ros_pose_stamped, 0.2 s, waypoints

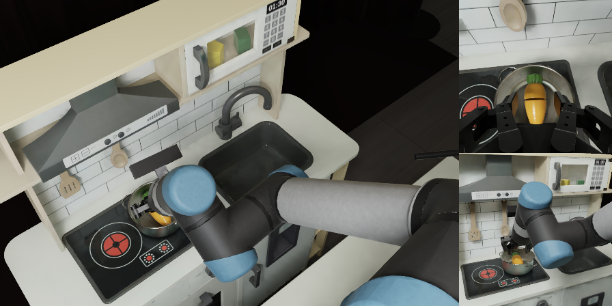R 445 138 79, 57 -7 -82, -11 -99 1, 48. Camera -91 380 914, 50 -40 -77, -62 -78 0
pose: {position: {x: 0.4455, y: 0.1380, z: 0.0790}, orientation: {x: 0.951, y: -0.051, z: 0.303, w: 0.019}}
gripper: {position: 0.0484}

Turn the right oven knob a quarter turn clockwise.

pose: {position: {x: 0.4335, y: 0.1391, z: 0.0978}, orientation: {x: 0.940, y: -0.095, z: 0.325, w: 0.038}}
gripper: {position: 0.0488}
